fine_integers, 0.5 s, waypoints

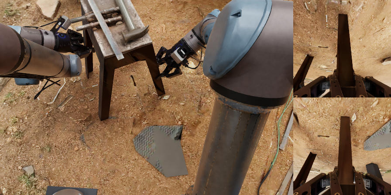R 524 2 -235, -39 70 -59, -87 -49 -1, 40. L 635 280 -212, 41 -64 -65, 87 48 7, 39. Camera 80 3 529, 40 4 -92, 5 -100 -2
52374,246,-23525,-21233,12298,10656,3960,63530,27959,-21224,12124,19782,-4689,3890

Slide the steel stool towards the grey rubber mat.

52713,-82,-22991,-21241,12233,10502,7175,63889,28416,-21093,12145,19712,-4662,7220
